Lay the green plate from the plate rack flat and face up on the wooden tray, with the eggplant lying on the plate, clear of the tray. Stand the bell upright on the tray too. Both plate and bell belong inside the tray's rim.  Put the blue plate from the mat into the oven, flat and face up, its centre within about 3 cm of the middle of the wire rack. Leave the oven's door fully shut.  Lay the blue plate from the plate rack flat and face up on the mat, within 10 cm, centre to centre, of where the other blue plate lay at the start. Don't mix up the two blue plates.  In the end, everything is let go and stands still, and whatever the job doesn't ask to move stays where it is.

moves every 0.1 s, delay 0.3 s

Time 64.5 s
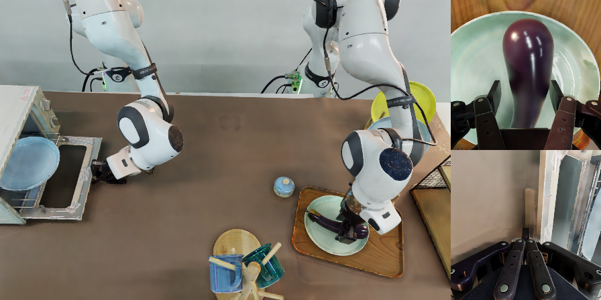C554 R410723379424564499436424498000e422602461 L595722342500600499475499403060e593613454

R498478500 L502471505
R498468500 L503461505502500499500
R497462501500500499500 L507460508503500498500
R495458502501500497500 L511463510504501497500
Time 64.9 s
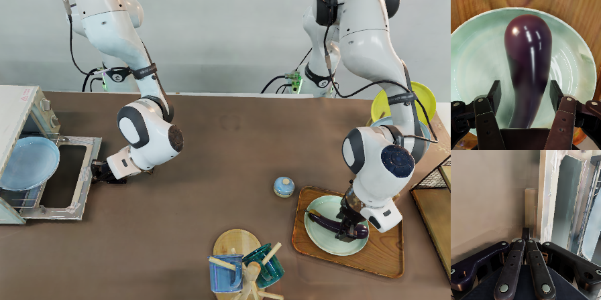C554 R410723379424564499436424498000e422602462 L595719342499600499474499403060e594611455

R491455504502500493500 L519468516507501495500
R487453506503500490500 L524471522510501493500
R482453507504501487500 L529473525512502492500
R478455508504501485500 L531472526512502492500
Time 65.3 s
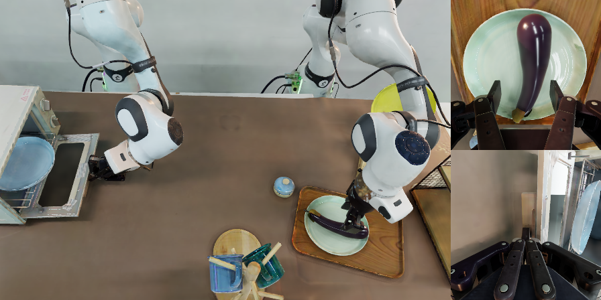C554 R410715377424565496435424500000e421599466 L595707345498600502474502403060e595607459

R474461508504500484500 L532472526512502493494
R472466508504500484500 L532472526513502493494
R470473508504500483500 L533472527513503493492
R470478508504500483500 L534472526513503493500
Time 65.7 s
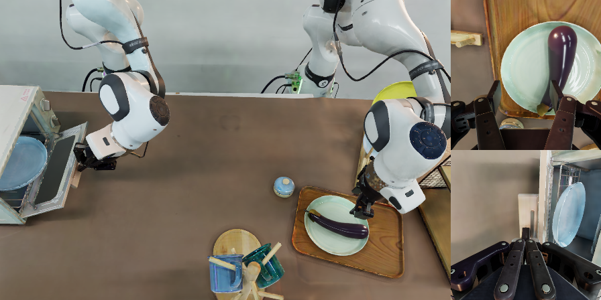C554 R406700376430571497429430500000e416593475 L601698353502599514473514405060e597605461

R471484508504500485500 L534473525512503493500
R472488508503500487500 L534472525512503493500
R476494508503500490500 L534472525512503493500
R480498508503500492500 L533472526513503492500
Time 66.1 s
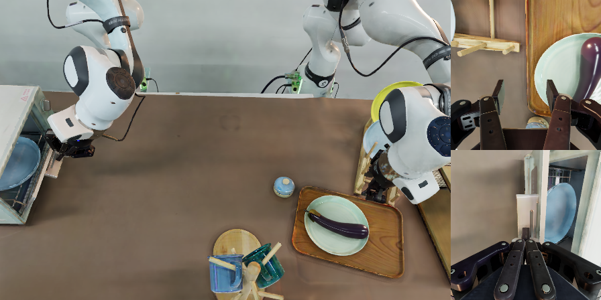C554 R396687376439579497421439500000e411588485 L609690363506596528472529408052e599604462

R487502508504499493500 L533472526513503492495
R491503508504499493500 L533472525513503492495
R495503508504499493500 L534472525513503493493
R497503507503499494500 L534472524512503493500
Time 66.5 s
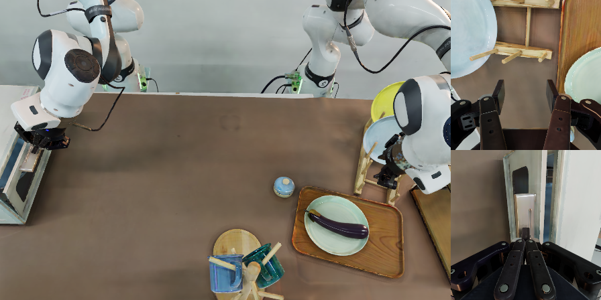C554 R383680376442582497418442501000e408586490 L617681372511591540471542414052e601603462

R502502505502499494500 L532475521511503493500
R504500503502498494500 L529478518510502493500
R506494502501498494500 L526480516509502493500
R507489501501498494500 L525480515509502494500
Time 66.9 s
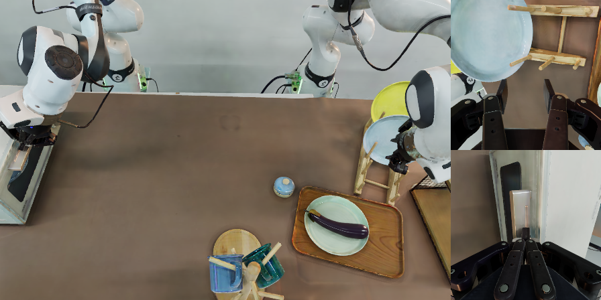C554 R376679377442582499418442500000e407586491 L625672381516584552472554421045e602603462

R514480501501498494500 L526481515509503494500
R520472501501498494500 L526481515509503494500
R529469502501498494515 L526485517509503494495
R538469502502499495515 L526487518508502494495
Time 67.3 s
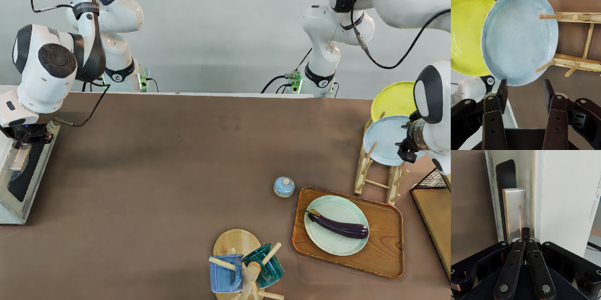C554 R374678378443582499418443500000e406586492 L631666388519578559473562427045e603603461

R538479502502498495514 L520492513506502495495
R542485501503498495521 L519498515505502495500
R542490501503498494520 L518502517504502496500
R539493501503499494520 L517504517503502496500
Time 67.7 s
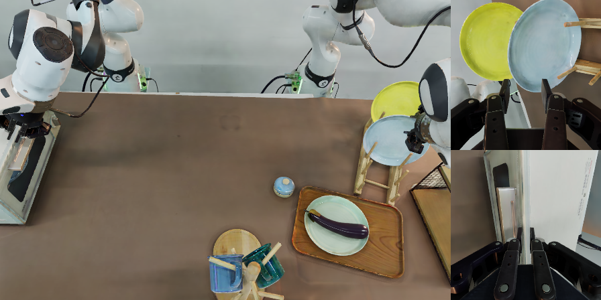C554 R376669378443582498418443501015e406585495 L636661393522572565473569433040e603603462

R538493501502499494529 L515506516502502497500
R536494501502499495519 L513507513501502497500
R534495501502500495519 L512509510500502497500
R533496502502500495506 L511509508499503496500
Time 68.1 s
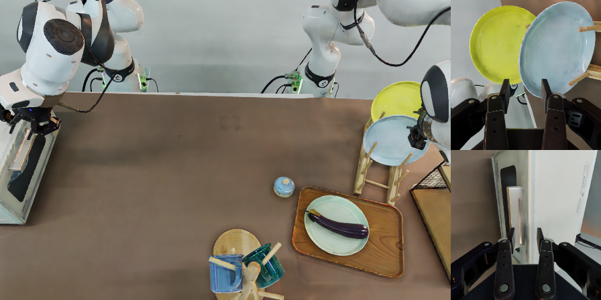C554 R382666378443582498418443499036e407585496 L639661397523569569475572436040e604602463

R533496502502500494500 L511509507499503496500
R531498501502501494500 L509507505499503496500
R531498502502501494505 L509507505498502496500
R531498501502501495505 L509507504498502496500
